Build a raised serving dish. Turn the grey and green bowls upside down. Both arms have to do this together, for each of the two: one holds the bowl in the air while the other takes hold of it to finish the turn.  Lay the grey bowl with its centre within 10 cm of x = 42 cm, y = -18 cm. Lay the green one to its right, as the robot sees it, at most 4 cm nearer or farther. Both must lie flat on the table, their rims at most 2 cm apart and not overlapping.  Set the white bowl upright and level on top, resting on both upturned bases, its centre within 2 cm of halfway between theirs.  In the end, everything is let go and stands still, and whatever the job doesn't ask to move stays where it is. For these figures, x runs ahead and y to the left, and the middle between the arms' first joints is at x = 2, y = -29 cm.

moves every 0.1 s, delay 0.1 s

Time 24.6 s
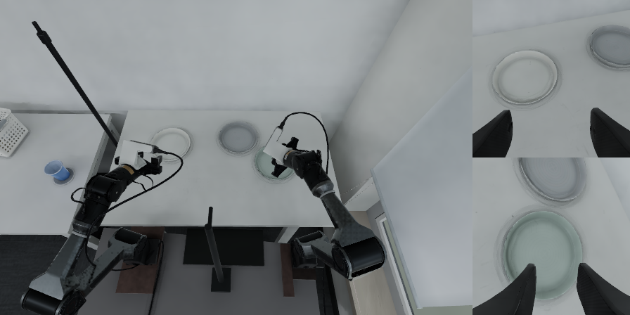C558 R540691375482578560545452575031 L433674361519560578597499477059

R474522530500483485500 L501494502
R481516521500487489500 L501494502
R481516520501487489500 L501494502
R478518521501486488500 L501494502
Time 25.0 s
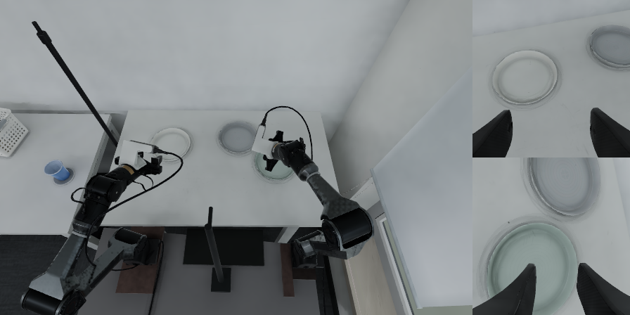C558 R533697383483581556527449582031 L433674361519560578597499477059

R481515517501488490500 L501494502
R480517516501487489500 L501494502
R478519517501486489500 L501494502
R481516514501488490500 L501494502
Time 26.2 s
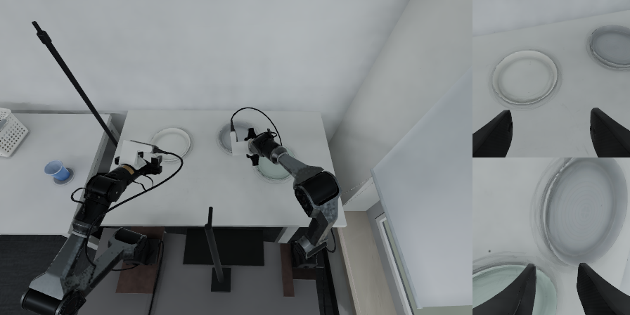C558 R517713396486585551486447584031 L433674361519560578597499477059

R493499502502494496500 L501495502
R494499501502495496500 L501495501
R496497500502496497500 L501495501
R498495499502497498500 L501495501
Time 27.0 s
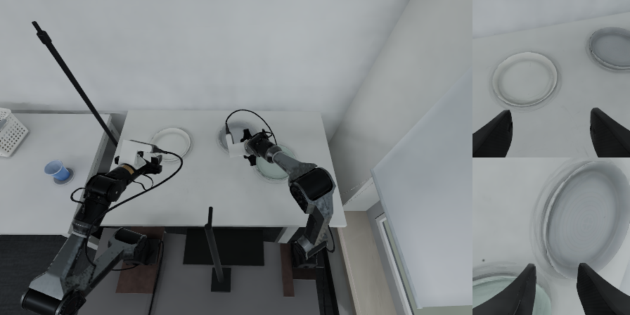C558 R514717398486585550479448583031 L433673361519560578597499477059

R500494497 L501497501
R500493497 L501497501
R500493497 L501497501
R500493497 L501497501
R500493497 L501497501
R500493497 L501497501
R500493497 L501498500
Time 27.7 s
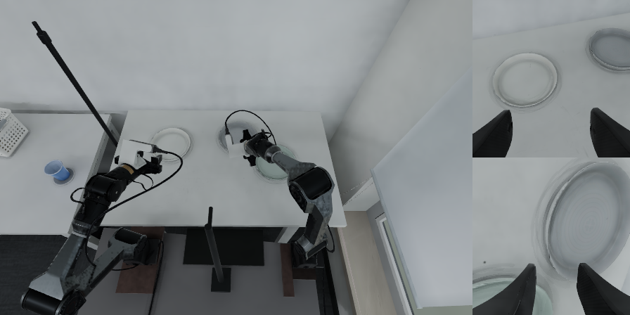C558 R514718398486585550479448583031 L433673361519559578597499477059

R501494498 L501498500
R502495498
R502496498
R502496498
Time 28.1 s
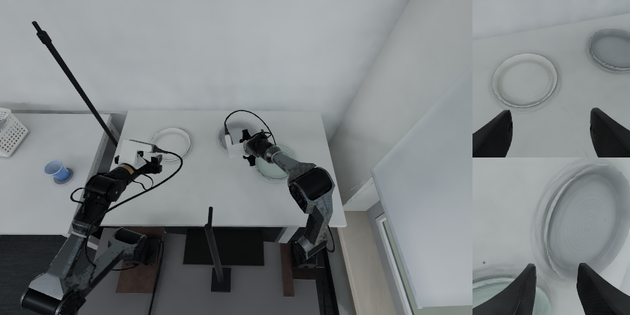C558 R514717398486585551478447582031 L433673361519559578597499477059

R502496499
R502497498
R502497498
R502496499
R502496498
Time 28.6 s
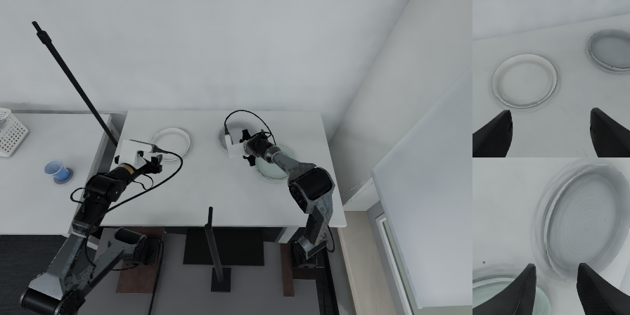C558 R514717398486585551478447582031 L433673361519559579597499477059

R502497498
R502496498
R502496499
R502497499
R502496498
R502496498
R502496499
R502497499
R502497498
R502496499
R502497499
R502497499
R502497498
R502496499
R502497498
R502497498
R502497499
R502496499
R502496498
R502497498
R502497499
R502497499
R502496499
R502497498
R502497498
R502497499
R502497499
R502497498
R502496498
R502497499
R502497499
R502496499
R502497498
R502497498
R502497499
R502497499
R502497498
R502496498
R502496499
R502497499
R502497498
R502496499
R502497499
R502497498
R502496498
R502497499
R502497499
R502497498
R502496498
R502497498
R502497499
R502497499
R502496499
R502496498
R502496499
R502497499
R502497499
R502496499
R502496499
R502497498
R502497499
R502496499
R502496499
R501505503497500499500
R501513507494500498500
R501527512490500497500
R502538514486501496500
R503534511487501496500
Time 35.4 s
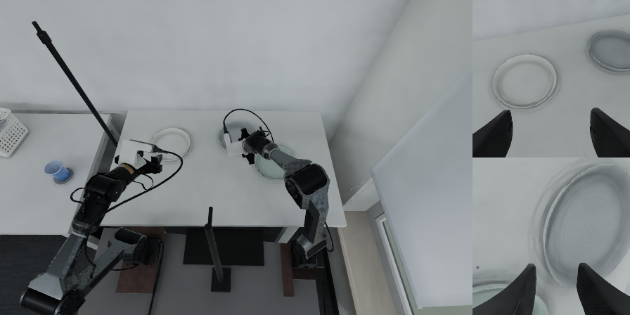C558 R513721401487588546477452585031 L433672361519559579597499477059

R502531509491501497500
R501529507494501499500
R501525506496501499500
R502521506
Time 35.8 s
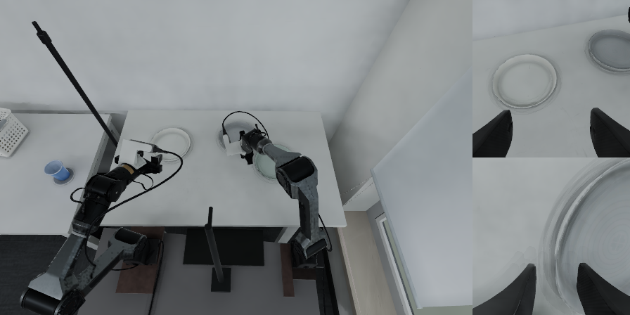C558 R513733404490592537475461589031 L433672361519559579597499477059

R501512505
R501506504
R502500502500501501486
R503497501500501501486
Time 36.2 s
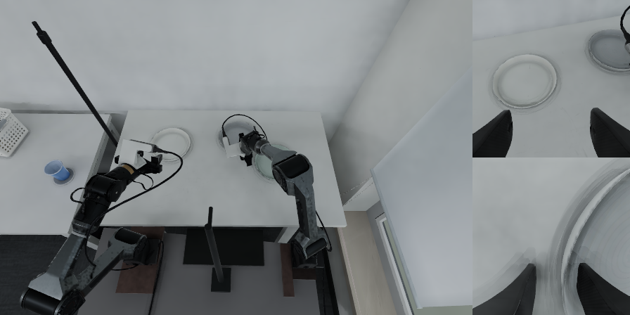C558 R512738406490593536475463589028 L433672361519559579597499477059

R503496500500501501477
R503496500500501500483
R503497499
R503497498
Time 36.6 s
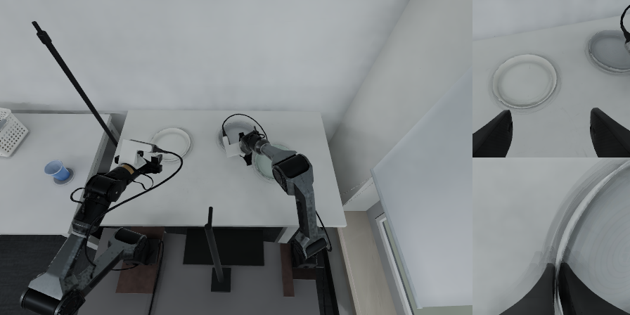C558 R512738406490592537476462589002 L433672361519559579597499477059

R503497498
R503498498
R503494498
R503491498
R503485497
R503479496
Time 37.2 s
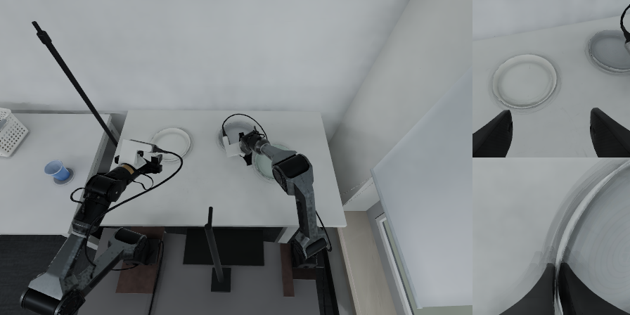C558 R512738406490593537476462589002 L433672361519559579597499477059

R497471497501501503499 L503496504499501499500
R490463498504501507499 L507492508
R481464501508501511499 L516485515497503499500
R474469502511501514499 L522483521495504499500
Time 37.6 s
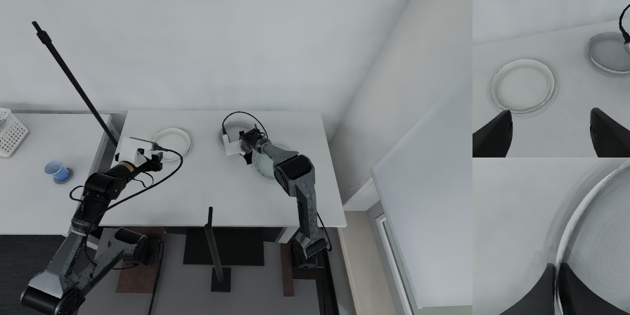C558 R511733405489592537477461589002 L435669363521558579597498475059

R475477502511501514499 L521485520495504500500
R476481501511502515499 L523488519494505500500
R476480501511502516499 L526489520493505500500
R475477502512503516499 L529488520493505499500
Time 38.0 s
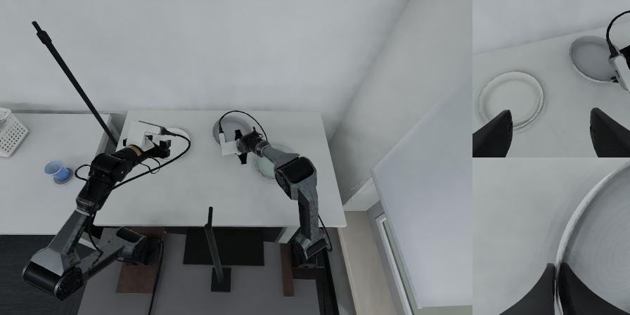C558 R504730406478586545482451585002 L443663371525560576595497470059

R475474502512503517499 L532490520493506499500
R475472502513503518499 L533490519494506499500
R477471503513503518499 L532490518494505499500
R477468502514504520499 L534491516494505498500
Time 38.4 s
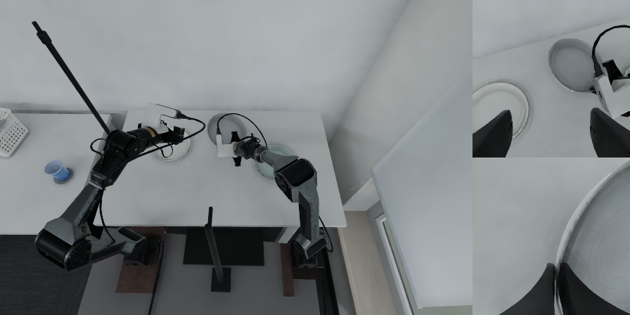C558 R497728405468578554491441580002 L454659380530564571593496464059

R478465501514504521499 L535491514494506498500
R481465502513504519499 L531492510494505498500
R481461500515504522499 L529493506495505498500
R481456499517504524499 L528493503495505498500
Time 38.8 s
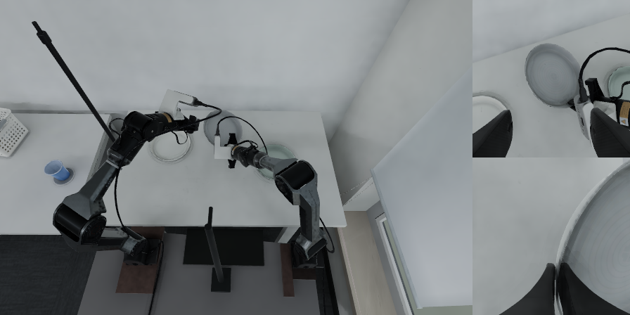C558 R491724404459567562504433575002 L466657387535567565591493459059

R483451496518504526499 L522493500496504498500
R485446495519504527499 L515494496496503498500
R489443493519505528499 L506494493497502498500
R493441491520505529499 L501494490
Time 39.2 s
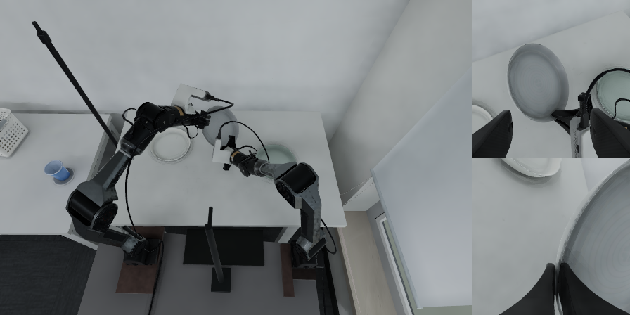C558 R486717401449548571520427565002 L474657391538569561589491456059

R497439490520505529499 L498496493499500499500
R501437489520505529499 L496497495500500501500
R502446494516504522499 L496497495
R504449495515503519499 L496495494
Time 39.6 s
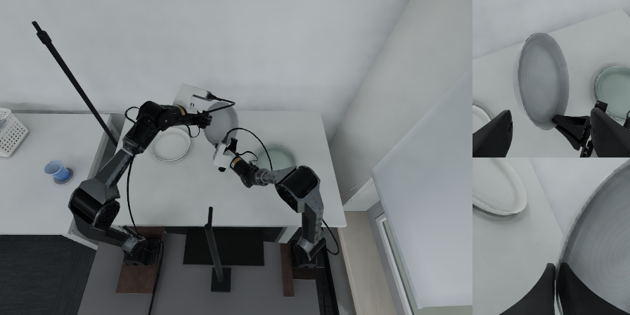C558 R485706396443523579542426552002 L475658391537571560589491456059

R505452495515503517499 L496492493
R506453494515503517499 L496491492
R506455494514502516499 L496491492
R507457496512502514499 L496491492
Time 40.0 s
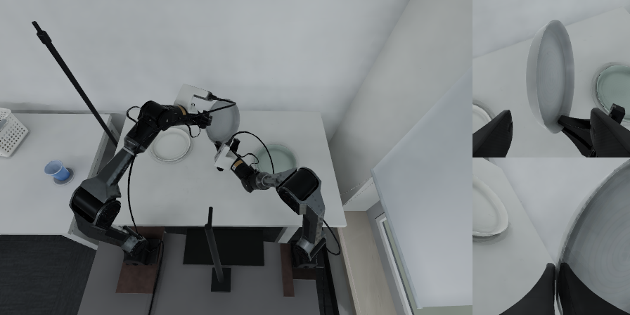C558 R485699394443510581551427545002 L475658392537571560589491456059

R506463498511502512499 L496491492
R504468499509502509499 L496491492
R503472499508502508499 L495492491
R503477500506501506499 L495492491
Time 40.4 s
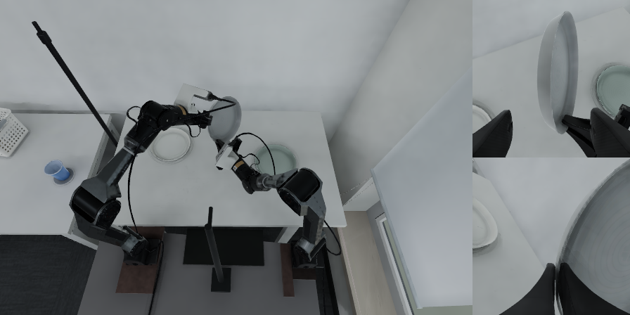C558 R486696394443505582554428543002 L475658392537571560589491456059

R503480500505501505499 L496492492
R503483500505501504499 L496492492
R503486501504501504499 L496492492
R502486501504501504499 L496492492
